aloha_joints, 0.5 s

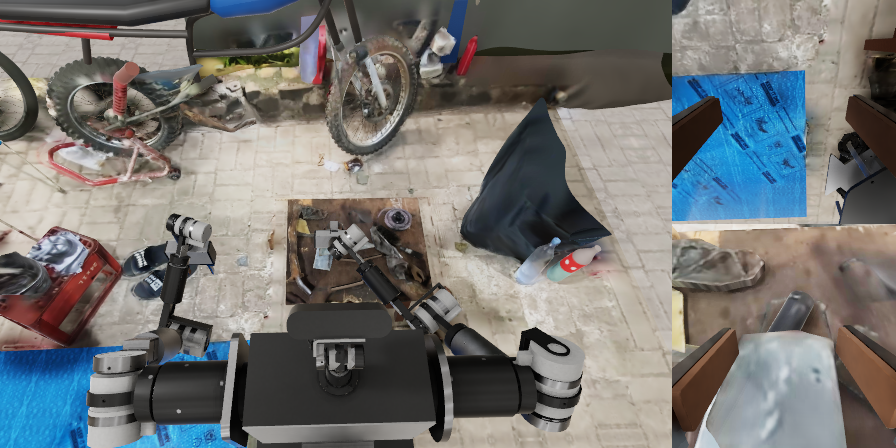R joints 142 -112 -123 -46 -16 65 44, 664 -10 60, 72 0 -69, 0 -100 0, 56. L joints -114 -87 106 -107 -12 130 -20, 481 459 97, -3 0 -100, -1 -100 0, 74. Camera -172 16 1388, 55 -2 -84, -2 -100 1
[-1.988, -1.522, 1.846, -1.864, -0.205, 2.273, -0.352, 1.00, 2.485, -1.954, -2.145, -0.811, -0.279, 1.134, 0.763, 0.75]

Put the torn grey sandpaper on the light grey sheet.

[-1.988, -1.522, 1.846, -1.864, -0.205, 2.273, -0.352, 1.00, 2.461, -1.955, -2.261, -0.789, -0.216, 1.079, 0.778, 0.71]
